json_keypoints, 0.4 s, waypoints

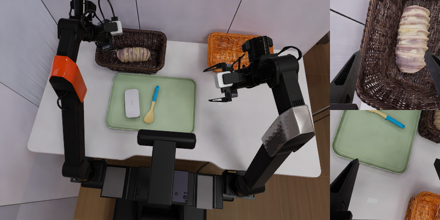R 291 -128 240, 6 72 -69, 91 25 34, 93. L 517 224 160, 47 -53 -71, -88 -22 -42, 80. Camera -41 2 872, 34 1 -94, 9 -100 2
{"right": {"points": [283.8, -215.0, 322.1, 240.4, -142.2, 220.1, 342.6, -114.3, 259.0]}, "left": {"points": [460.8, 287.2, 245.2, 473.1, 212.7, 139.4, 561.1, 234.9, 181.2]}}

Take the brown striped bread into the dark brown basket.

{"right": {"points": [283.9, -214.8, 322.2, 240.1, -142.2, 220.0, 343.1, -114.0, 259.2]}, "left": {"points": [457.6, 287.6, 249.8, 471.5, 213.0, 144.0, 559.5, 236.4, 187.0]}}
